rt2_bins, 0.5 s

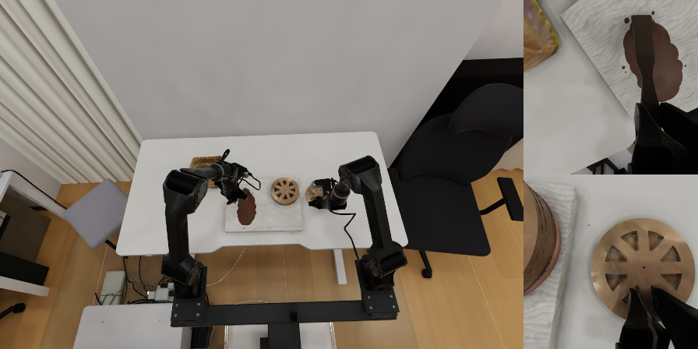R 335 -208 19, 43 4 -90, 9 -100 0, 22. L 317 175 127, -2 1 -100, -54 -84 0, 19. Camera -189 45 1166, 51 1 -86, -3 -100 -3

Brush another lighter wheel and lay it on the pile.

0 128 128 128 127 129 128 255 128 128 128 128 128 128 255
